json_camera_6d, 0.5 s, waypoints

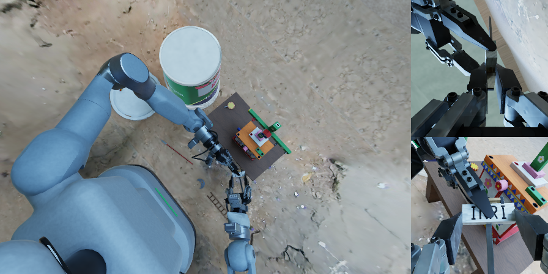R 139 162 885, 8 -82 56, 90 -19 -40, 54. L 137 153 889, 65 75 -9, 34 -18 92, 9. Camera 1205, 0 -14 -99
{"right": {"position": [0.139, 0.162, 0.885], "rotation": [-0.433, -0.540, -0.722, 0.898, -0.185, -0.399], "gripper": 0.054}, "left": {"position": [0.137, 0.153, 0.889], "rotation": [-0.676, 0.633, 0.376, 0.342, -0.182, 0.922], "gripper": 0.009}}

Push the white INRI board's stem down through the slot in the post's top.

{"right": {"position": [0.139, 0.161, 0.884], "rotation": [-0.428, -0.548, -0.719, 0.900, -0.182, -0.397], "gripper": 0.065}, "left": {"position": [0.136, 0.152, 0.889], "rotation": [-0.672, 0.639, 0.374, 0.336, -0.186, 0.923], "gripper": 0.000}}
